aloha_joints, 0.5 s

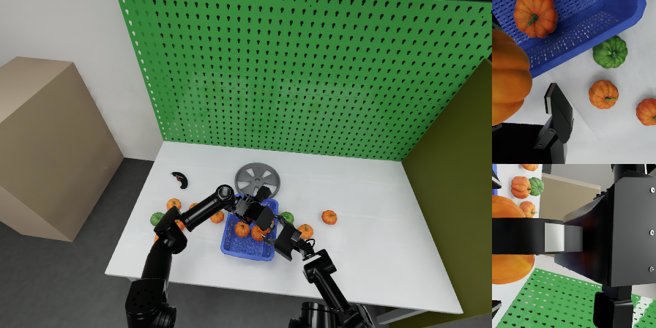R joints -6 -40 33 -94 -27 -23 33, 447 -99 238, 47 88 6, 85 -47 25, 99. L joints -62 15 -61 -72 134 67 55, 442 -99 232, -2 -49 -87, -51 -74 43, 81. Camera -78 -29 1280, 64 4 -76, 10 -99 3
[-1.089, 0.262, -1.064, -1.258, 2.341, 1.171, 0.960, 0.75, -0.105, -0.702, 0.567, -1.641, -0.474, -0.407, 0.577, 0.92]

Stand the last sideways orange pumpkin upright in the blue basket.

[-0.993, 0.444, -1.192, -1.558, 2.623, 0.678, 1.432, 0.64, -0.031, -0.878, 0.491, -1.952, -0.811, 0.186, 0.268, 0.93]
